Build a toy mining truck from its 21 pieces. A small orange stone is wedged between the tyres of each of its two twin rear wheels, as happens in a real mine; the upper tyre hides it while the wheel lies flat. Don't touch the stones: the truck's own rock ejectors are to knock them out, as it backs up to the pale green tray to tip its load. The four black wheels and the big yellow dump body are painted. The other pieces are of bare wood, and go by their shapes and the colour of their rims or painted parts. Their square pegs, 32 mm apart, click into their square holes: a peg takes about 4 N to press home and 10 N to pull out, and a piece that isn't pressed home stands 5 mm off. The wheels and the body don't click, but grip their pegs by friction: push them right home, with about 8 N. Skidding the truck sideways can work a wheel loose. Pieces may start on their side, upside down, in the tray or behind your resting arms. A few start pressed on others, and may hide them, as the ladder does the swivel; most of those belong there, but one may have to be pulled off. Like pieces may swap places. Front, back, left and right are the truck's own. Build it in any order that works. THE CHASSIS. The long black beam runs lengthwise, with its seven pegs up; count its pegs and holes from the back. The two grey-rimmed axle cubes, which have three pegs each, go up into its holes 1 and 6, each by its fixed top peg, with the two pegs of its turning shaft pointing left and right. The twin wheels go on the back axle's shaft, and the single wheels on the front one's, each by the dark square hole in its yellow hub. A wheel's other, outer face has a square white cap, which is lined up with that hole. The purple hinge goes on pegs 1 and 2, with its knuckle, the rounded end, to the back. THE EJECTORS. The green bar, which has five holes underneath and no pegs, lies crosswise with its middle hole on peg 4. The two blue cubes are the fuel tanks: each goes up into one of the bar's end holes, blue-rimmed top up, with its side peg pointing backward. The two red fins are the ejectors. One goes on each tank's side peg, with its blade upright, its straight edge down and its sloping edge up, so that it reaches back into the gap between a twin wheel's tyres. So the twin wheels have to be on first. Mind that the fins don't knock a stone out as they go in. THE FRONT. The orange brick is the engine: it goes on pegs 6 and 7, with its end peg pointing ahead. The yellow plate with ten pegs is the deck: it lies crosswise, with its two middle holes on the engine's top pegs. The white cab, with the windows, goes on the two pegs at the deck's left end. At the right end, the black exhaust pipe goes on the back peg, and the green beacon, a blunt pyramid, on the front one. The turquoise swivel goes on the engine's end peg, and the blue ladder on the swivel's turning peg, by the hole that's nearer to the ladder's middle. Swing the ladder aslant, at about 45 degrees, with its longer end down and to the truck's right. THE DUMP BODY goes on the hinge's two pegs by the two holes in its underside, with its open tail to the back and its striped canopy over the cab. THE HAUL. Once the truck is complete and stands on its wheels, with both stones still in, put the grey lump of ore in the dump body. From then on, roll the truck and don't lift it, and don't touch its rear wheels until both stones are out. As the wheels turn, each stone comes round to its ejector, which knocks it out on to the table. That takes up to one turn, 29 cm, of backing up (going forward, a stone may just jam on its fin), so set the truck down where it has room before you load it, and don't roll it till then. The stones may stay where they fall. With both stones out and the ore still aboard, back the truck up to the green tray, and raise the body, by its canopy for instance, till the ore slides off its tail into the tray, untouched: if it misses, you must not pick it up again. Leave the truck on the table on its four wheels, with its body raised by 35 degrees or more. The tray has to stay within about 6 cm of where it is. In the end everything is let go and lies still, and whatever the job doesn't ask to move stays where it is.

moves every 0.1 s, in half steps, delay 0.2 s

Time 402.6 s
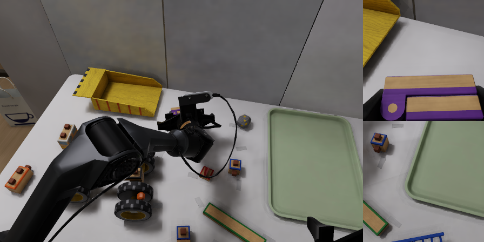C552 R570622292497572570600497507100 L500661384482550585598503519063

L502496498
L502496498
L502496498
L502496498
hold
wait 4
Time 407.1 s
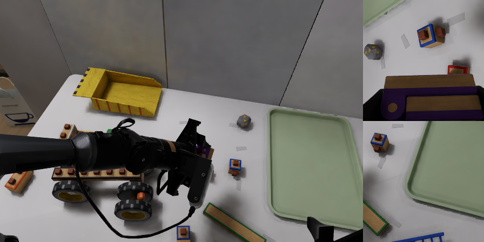C552 R570622292497572570600497507100 L511637331558572538470562428063

L455512473517534533490
L454512475517534533490
L451512480518532535490
L450512484518532535490
L447510489518530537490
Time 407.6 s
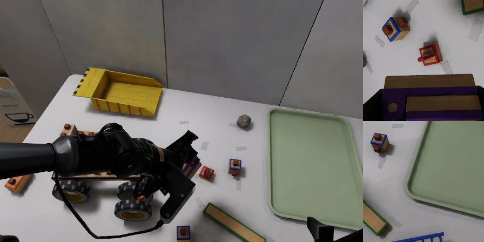C552 R570622292497572570600497507100 L502638325549581532438558448063

L443510494518530537490
L440508496518528537490
L439506501518528539490
L438504505518526539490
L437502509519526541490
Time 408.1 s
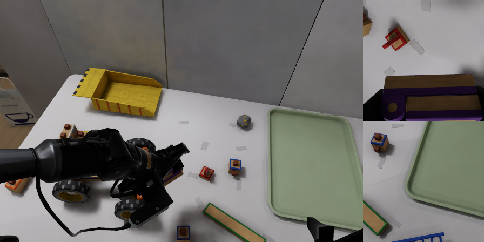C552 R570622292497572570600497507100 L491639323535587534416545470063

L437498513521524541490
L436496516521524541490
L439494519518522539490
L443492520518520539490
L462494514512512526490
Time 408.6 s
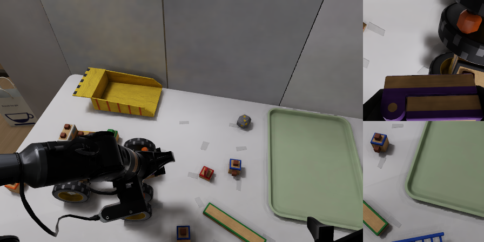C552 R570622292497572570600497507100 L479638325518589542403524489063

L468496515511510524490
L470496514511510522490
L476498511508508519490
L482508510505506515490
L486514509504504511490
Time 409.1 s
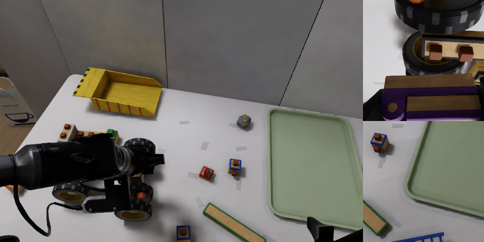C552 R570622292497572570600497507100 L473636328508587548400509499063

L488518509504504509490
L489522508504502507490
L493520508
L497520507
L499522506
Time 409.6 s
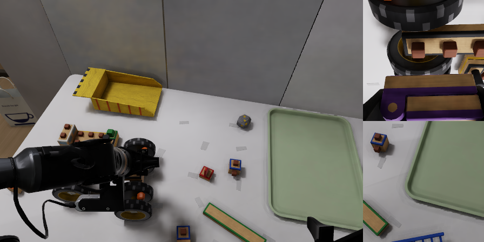C552 R570622292497572569600497507100 L469637329503586551400502503063

L499524504
L499520504
L501514504
L501512504
L500510502
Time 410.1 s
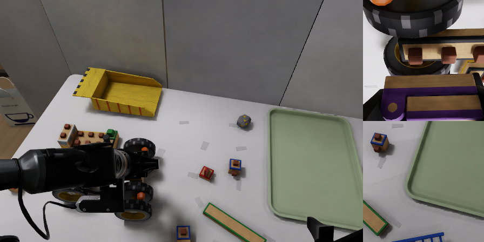C552 R570622292497572570600497507100 L469640329503586552400502503063

L500510502
L500510502
L500510502
L500510502
L500510502
L500508502
L500504502
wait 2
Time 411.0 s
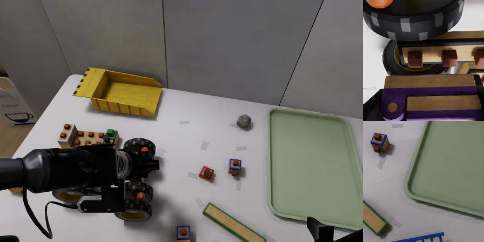C552 R570622292497572569600497507100 L469641330502586551400501503063

hold
L498508502
L495514505
L495516505
L495516503
L496516503
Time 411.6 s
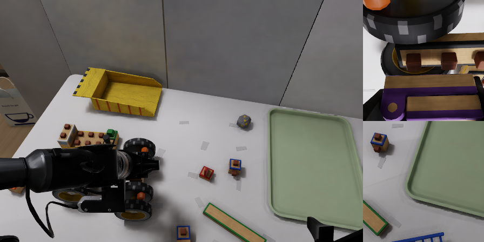C552 R570622292497572569600497507100 L468642330502586551400501503063

L498514502498500500490
L500512502
L500512500
L500508500
L498506500
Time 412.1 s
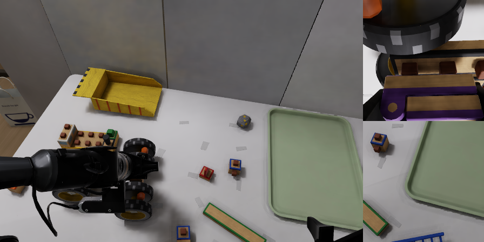C552 R570622292497572569600497507100 L468645331502586551400500503063

L498502500
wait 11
L500502498
L502506498
L502508500
L502508500
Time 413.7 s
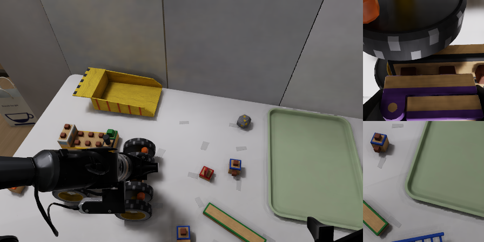C552 R570622292497572569600497507100 L468646331501586550400500502063

L502510500
L502510498
L500508500
L502504500
hold
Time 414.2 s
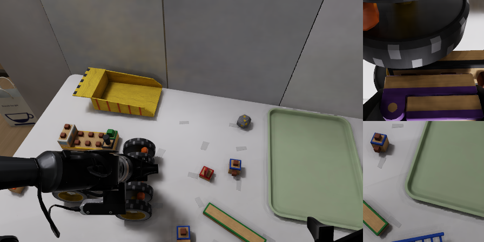C552 R570622292497572569600497507100 L468648331502586551400501502063

hold
L500504498
L500506498
L497510496498500502490
L495512497
L495514495
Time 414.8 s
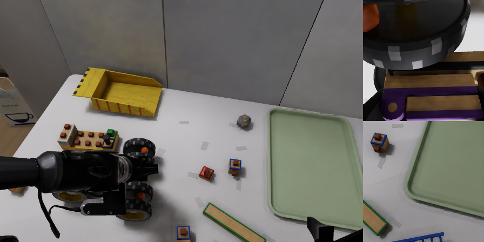C552 R570622292497572569600497507100 L468648331502586551400501502063

L495516495496500503490
L494518493
L494520493495500503490
L492522491495500505490
L492524491495500505490
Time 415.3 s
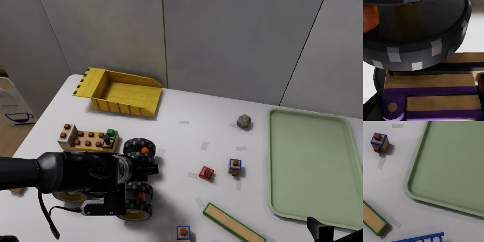C552 R570622292497572569600497507100 L468648331502586551400502501063

L492526489493500506490
L490526490493500506490
L489528488493498506490
L489526488493498504490
L489526488493498504490
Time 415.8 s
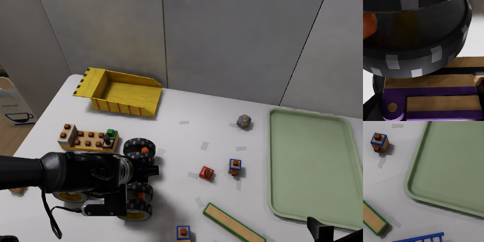C552 R570622292497572569600497507100 L468649331501586551400501502063

L489526488495498503490
L489526488493498504490
L489524488493498504490
L489524488493498504490
L489524488493498504490
L489526488493498504490
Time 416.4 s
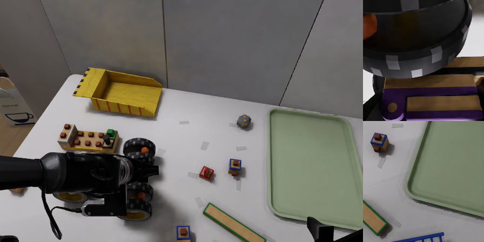C552 R570622292497572569600497507100 L468649331501586551400501502063

L489526488493498504490
L489524488493498504490
L489524488493498504490
L489526488493498504490
L489526488493498504490
L489524488493498504490
L489524488493498504490
L489524488493498504490
L489526488493498504490
L489526488493498504490
L495512495496498503490
L500496500500500500490
L500500500500500500514
L498502498498500500506
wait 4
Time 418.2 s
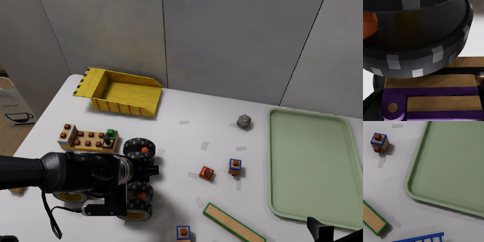C552 R570622292497572569600497507100 L468649331502586551400501502069

hold
hold
hold
hold
hold
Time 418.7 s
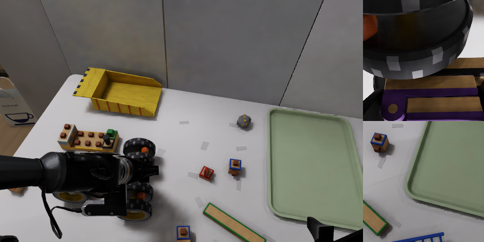C552 R570622292497572569600497507100 L468650331502586550400501502068

R494494511494502501460
R490490522491502504460
R483480546483504506473
R476474562477504505492
R471480574473506506500
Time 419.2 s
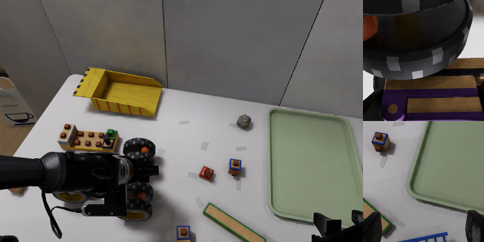C552 R569621294497575566600499506063 L468650331502586550400501502068

R465488577471508506500
R466496573473508506500
R466506571472508504500
R464516571472508504500
R461520569474508503500
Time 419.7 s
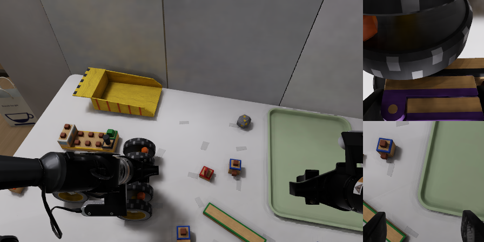C552 R563619308497585552600503502058 L468650331502586550400501502068

R461528567474506503500
R460534564474506503500
R459538560476508503500
R459544556476508503500
R460548551478508501500
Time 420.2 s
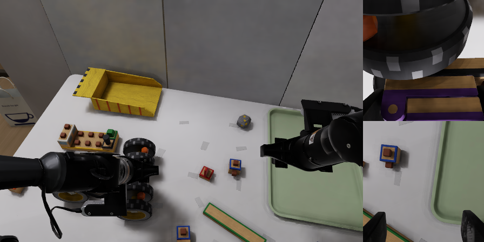C552 R556626325499594533600503496058 L468650331502586550400501502068

R459550549478508501500
R460556543478508501500
R461560539478508501500
R464556532480506500500
R465556528482506500500
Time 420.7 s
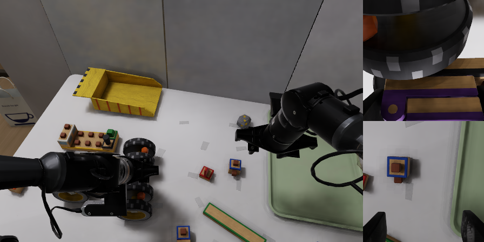C552 R548639336501598517599501490058 L468650331502586550400501502068

R470550523484506499500
R473544518485504499500
R478536511485504499500
R481528508490504500500
R483522506492502500500
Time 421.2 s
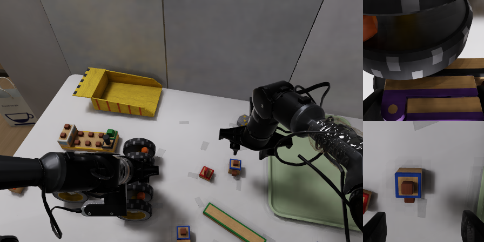C552 R542651342503600506599498486058 L468650331502586550400501502068

R484518503492502502500
R488512501494502501500
R490508500
R490508500496502501500
R488508502494502501500
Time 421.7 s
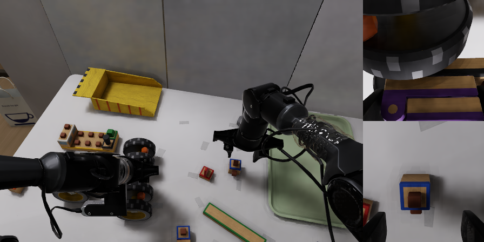C552 R540657343503600501599497485058 L468650331502586550400501502068

R488510501494502501500
R489504498
R493500497
R493494497
R493494497
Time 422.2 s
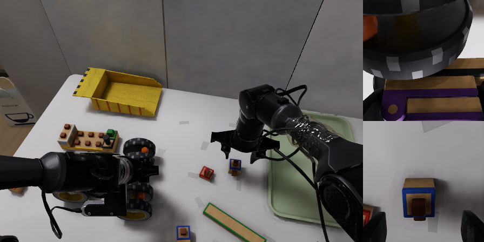C552 R539660344504600498599496484058 L468650331502586550400501502068

R495494497
R495494497
R495494497
R495494497
R495494497
R495494497
R496496499
R498496500
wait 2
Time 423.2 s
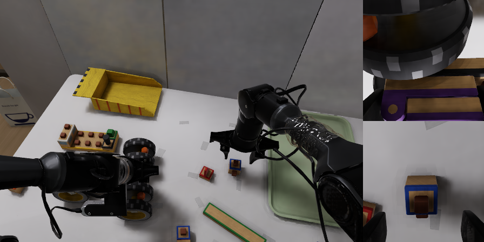C552 R539660344503600497599497484058 L468650331502586550400501502068

hold
R498516500
R496534501
R496548501
R498558498500498498500
R500556500
R500550500
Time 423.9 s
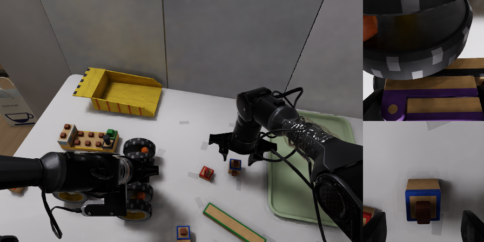C552 R538663344503600497599496484058 L468650331502586550400501502068

R500538500
R502530500
R502520500
R502514500
R502512500500500500460
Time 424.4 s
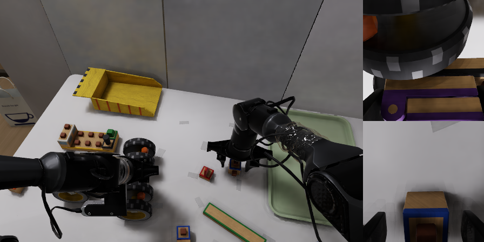C552 R538670343503600497599496484058 L468650331502586550400501502068

R504510499500500500460
R502510500500500500460
R504508499502500500470
R504508499502498500470
R504508499502498500470
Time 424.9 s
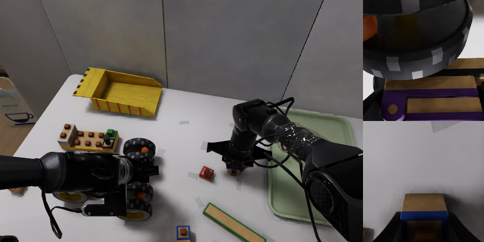C552 R538671343503600496599496484031 L468650331502586550400501502068

R504498499
R504490497
R504474497
R504460497
R502452498
R502452500
R500464502
R500478502
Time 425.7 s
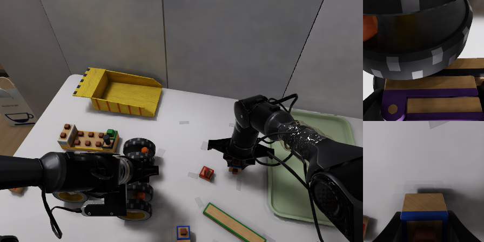C552 R538667343503600496599496484031 L468650331502586550400501502068

R500486502
R500490502
R500490502
R501490504
R501490504
R501490504
R500490502
R500490502
R500490502
R500490502
R500490502
R500492502
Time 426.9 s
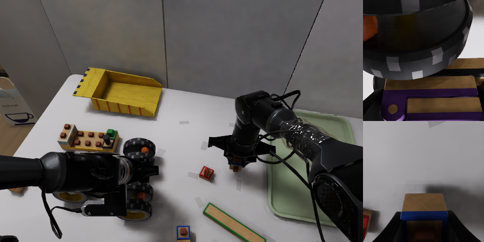C552 R538664343503600497599496484031 L468650331502586550400501502068

R500496502
hold
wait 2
R502486500 L499486496
R505472497504498501490 L498472492
R513448493511496502490 L493448485498498502500
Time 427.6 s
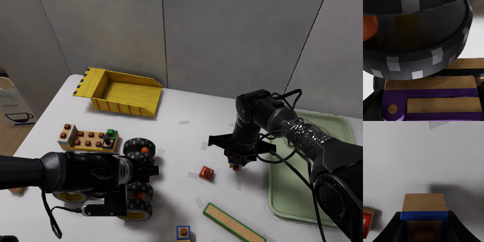C552 R538663343503600497599497484031 L468650331502586550400501502068

R520432488515496503490 L490428480499494504500
R528428480517496503490 L477442476495486507500
R534428478518494500490 L464464475492478510500
R533438481516494501490 L461482478490476510500
R538440478518494500490 L463484477490476512500
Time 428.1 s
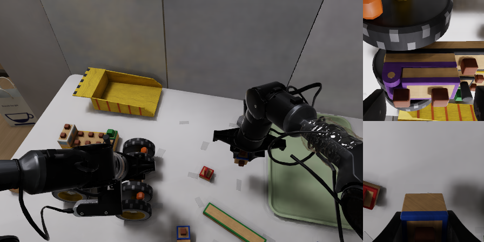C552 R539652341501600503599500487031 L466641328499587549400500498068

R541440473520496500490 L464484475490474512500
R541442473520496500490 L466484476490474510500
R540442469522496499490 L468484474488474511489
R544444464522494499490 L470484472488472511489
R541448463522494497490 L472484473488472511495
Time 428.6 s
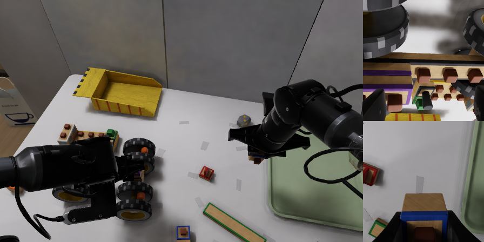C552 R544637334498599516600503491031 L458640323483590540402489482068

R542452458522494497490 L491486475487472505500
R543454454524494497490 L512488477487472499500
R543458454524496497490 L523490481487474495500
R545462450524496497490 L538494486487474488500
R544466446526494497490 L551496491489474486500
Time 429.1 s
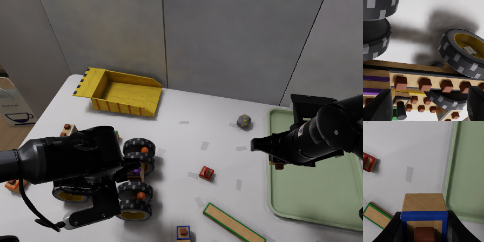C552 R551624324497595530600505497031 L455637319473592528407483467058

R542472446526494497490 L556498494488474484500
R541478442527494494490 L565500499488474484500
R543482440529496494490 L574502503488472482500
R538488447525496495490 L568502504489474486500
R533494454523496493490 L571508508489472488500
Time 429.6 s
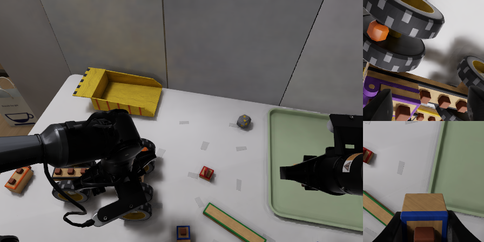C552 R560616310495588547600504502031 L466637317480597516413490451058

R530500457523496493490 L576512513489472488500
R529502461521496494490 L577514515489472488500
R526504468519498494490 L577518518490472490500
R523506473517498494490 L579520524492472491500
R517508476518498496490 L577522527492472491500
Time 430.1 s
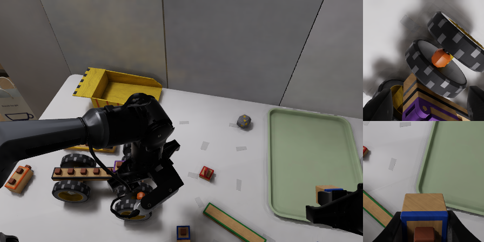C552 R565614298496580560600501506031 L481640320487599505423493437058

R514510481516498497490 L576526529494474493500
R511508485512500498490 L574528531494474493500
R508508490510500498490 L570530532497476495500
R505506497508500498490 L569530537499476494500
R503502504 L569532539499478494500
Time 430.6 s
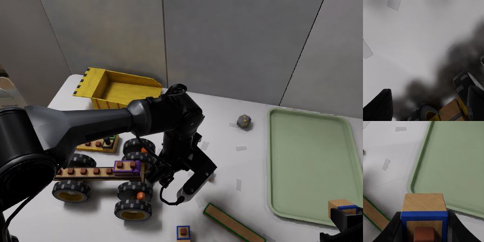C552 R569615293497574567600497508031 L495645326491600500433494426058

R503500505 L558526531499482496500
R504500507 L549522529501484496500
R504502507 L542518526501486496500
R502502508 L540516524501488496500
R501502506 L528510517501492496500
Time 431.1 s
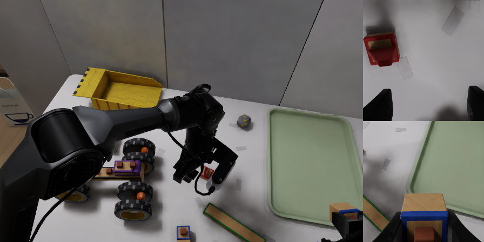C552 R569615291497572569600497508031 L508653333495600499444496417058

R501502506 L523506513501492496500
R499502506 L521504514503494495500
R499502506 L524504515503494495500
R501500506 L524502515503494495500
R502502508 L521502514503496495500
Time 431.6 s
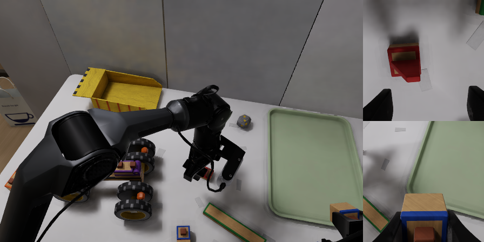C552 R569615291497572569600496508031 L512656336496600500448498415058

R502502508 L519502512505496495500
R501502506 L519500514505496495500
R502502508 L519500514505496495500
R502502508 L517498511503498495500
R501502506 L512498508
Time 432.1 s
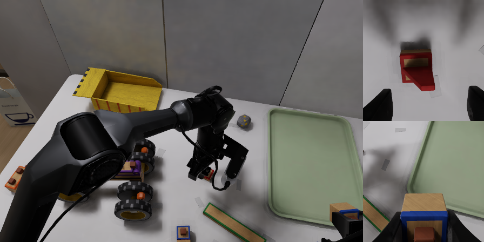C552 R569615291497572569600497508031 L515657338498600501450499413058

R501502506 L508496507
R501500506 L507496505
R502502508 L507496505
R501502506 L507496505
R501500506 L507496505
R501500506 L505496503
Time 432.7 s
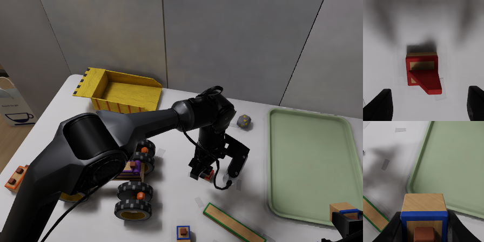C552 R569615291497572569600497508031 L516658339499600501450500413058

R501502506 L502498502
R501502506
R501502506
R501502506
R501502506
R501500506
R501500506
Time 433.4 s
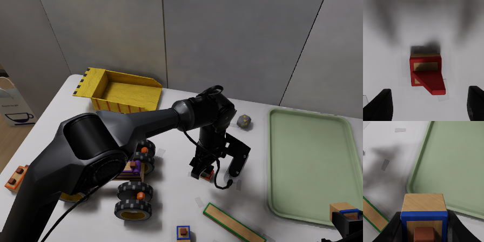C552 R569615291497572569600496508031 L517657339499600502450501413058

R499500506 L502516502
R499500506 L503532504502498500500
R499500506 L501546504
R501500506 L498556500
R501500506 L496552501
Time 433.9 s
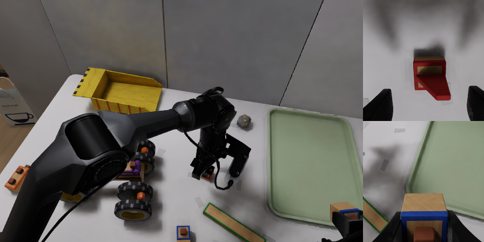C552 R569615291497572569600496508031 L517659340500600502451502413058

R499500506 L496544501
R499500506 L496534499
R499500506 L496528499
R501500506 L496518499
R499500504 L496512499
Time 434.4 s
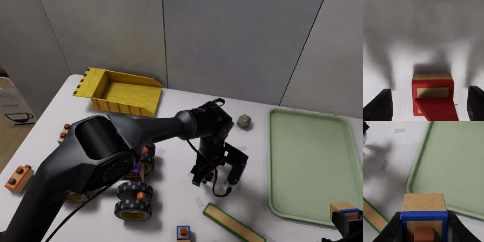C552 R569615291497572569600496508031 L518668340501600503451503413058

R499500504 L494508499500500502460
R499500504 L494506499500502502460
R499502506 L494506499500502502460
R501502506 L493504497500502502470
R501500506 L494504499500502502470
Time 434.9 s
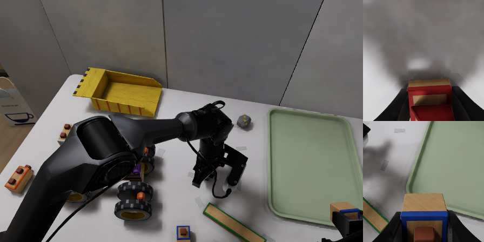C552 R569615291497572569600496508031 L518669340501600503452503413031

R501502504 L494504499500502502470
R499502504 L493496497
R499502504 L491486498499502504490
R499502504 L491472498
R501502504 L493456497
R501502504 L494448499
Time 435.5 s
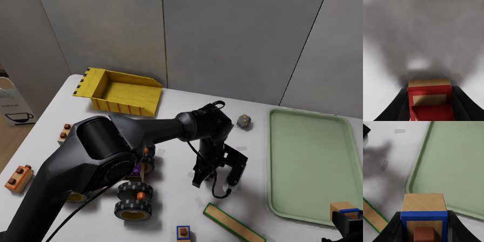C552 R569615292497572569600496508031 L518669340501600503452503413031

R501502504 L496446501
R501502504 L496462501
R501502504 L496476501
R501502504 L496486501
R499502504 L496488501
